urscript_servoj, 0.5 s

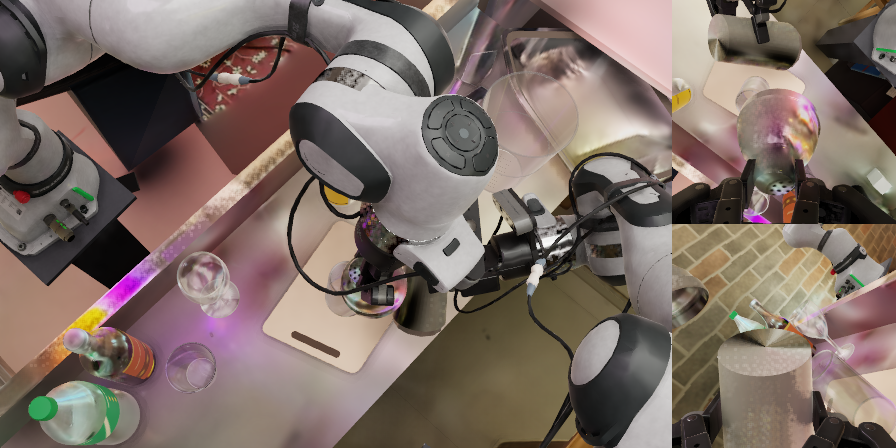R joints -12 23 23 -129 45 82 -106, 262 -203 209, -78 62 -10, 48 49 -73, 72. L joints -43 32 -46 -62 14 78 -35, 159 -149 407, -16 9 -98, -76 -65 6, 36. Camera -26 -257 1213, 25 21 -95, 64 -77 0
servoj([-0.2097, 0.4095, 0.4010, -2.2479, 0.7818, 1.4244, -1.8543]) # right
rq_move(50) # right
servoj([-0.7466, 0.5635, -0.8107, -1.0771, 0.2459, 1.3699, -0.6024]) # left
rq_move(152) # left

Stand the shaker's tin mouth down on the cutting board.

servoj([-0.2697, 0.4246, 0.5048, -2.2573, 0.7779, 1.5721, -2.6263]) # right
rq_move(165) # right
rq_move(254) # left
